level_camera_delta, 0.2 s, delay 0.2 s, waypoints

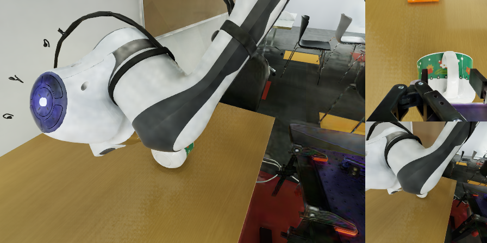R -44 344 431, 31 65 69, 90 3 -42, 56. Camera 493, 1 59 81, 100 -2 0

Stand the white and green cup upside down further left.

R505511504501503496499
